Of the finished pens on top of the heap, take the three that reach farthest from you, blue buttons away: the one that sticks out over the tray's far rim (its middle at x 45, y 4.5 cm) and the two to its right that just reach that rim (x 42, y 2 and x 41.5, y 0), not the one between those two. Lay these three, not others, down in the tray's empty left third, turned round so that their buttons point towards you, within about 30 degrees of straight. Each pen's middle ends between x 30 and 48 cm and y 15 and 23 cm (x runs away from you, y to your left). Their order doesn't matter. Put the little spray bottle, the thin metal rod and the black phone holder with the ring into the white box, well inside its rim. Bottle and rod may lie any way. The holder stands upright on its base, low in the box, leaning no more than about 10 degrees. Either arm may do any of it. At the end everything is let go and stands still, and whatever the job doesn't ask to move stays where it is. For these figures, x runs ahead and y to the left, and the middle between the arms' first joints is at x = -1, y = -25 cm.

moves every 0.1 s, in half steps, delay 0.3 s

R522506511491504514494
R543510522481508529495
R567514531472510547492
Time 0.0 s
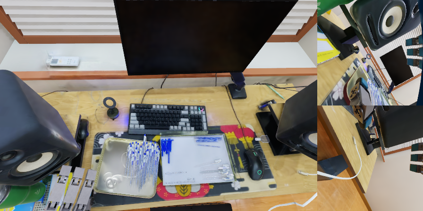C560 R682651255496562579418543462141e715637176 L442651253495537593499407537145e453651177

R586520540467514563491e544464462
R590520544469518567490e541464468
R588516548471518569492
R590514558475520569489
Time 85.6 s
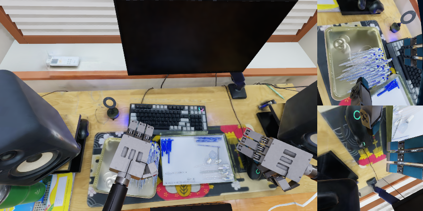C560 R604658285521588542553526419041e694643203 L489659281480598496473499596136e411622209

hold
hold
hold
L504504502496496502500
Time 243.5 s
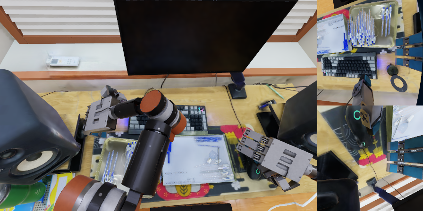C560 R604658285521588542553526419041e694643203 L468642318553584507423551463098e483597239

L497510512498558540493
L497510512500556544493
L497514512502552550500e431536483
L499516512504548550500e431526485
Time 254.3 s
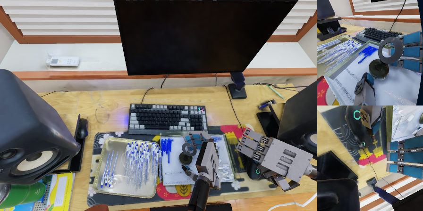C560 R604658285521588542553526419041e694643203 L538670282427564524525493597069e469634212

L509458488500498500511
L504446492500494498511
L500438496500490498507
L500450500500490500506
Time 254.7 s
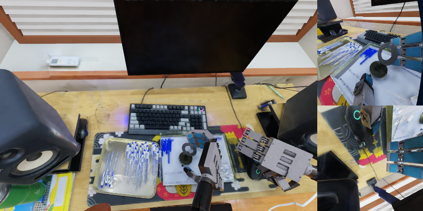C560 R604658285521588542553526419041e694643203 L539665280427564523525493597082e471633213

L500464500500494500500
L500480500e504490510
L500494500
hold
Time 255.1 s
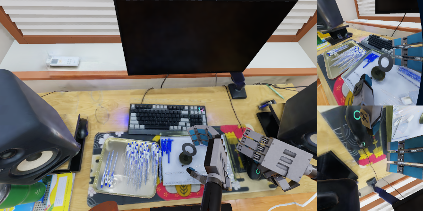C560 R604658285521588542553526419041e694643203 L539654279425564519518493598091e476630215

hold
hold
hold
hold
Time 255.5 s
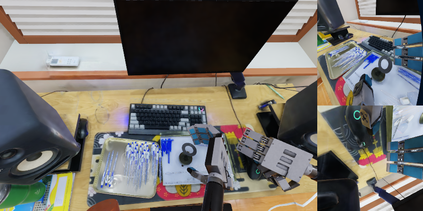C560 R604658285521588542553526419041e694643203 L539652279426564518518493598092e476629216

hold
hold
hold
hold
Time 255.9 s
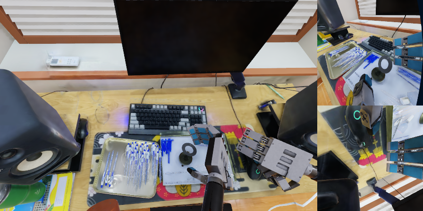C560 R604658285521588542553526419041e694643203 L539652279426564518518493598092e476629216

hold
hold
hold
hold
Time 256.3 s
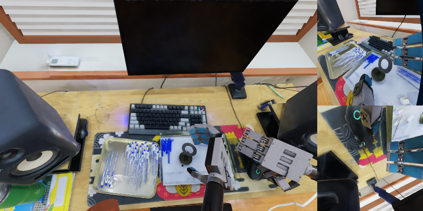C560 R604658285521588542553526419041e694643203 L539652279426564518518493598092e476629216

done
